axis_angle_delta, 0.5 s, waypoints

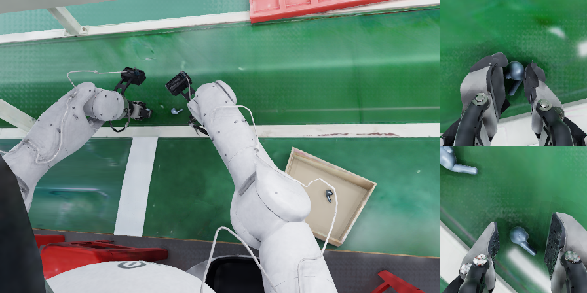R 590 79 8, 39 39 -83, 70 -71 0, 45. L 587 269 4, 36 -10 -93, -28 -96 0, 15. Camera 140 -201 856, 35 23 -91, 8 -97 -21

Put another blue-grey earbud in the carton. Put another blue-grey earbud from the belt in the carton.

right position: 0.0 0.0 0.1; rotation: 0.87 0.48 -0.10 0.2; gripper: 0.0
left position: 0.0 0.0 0.0; gripper: 0.0
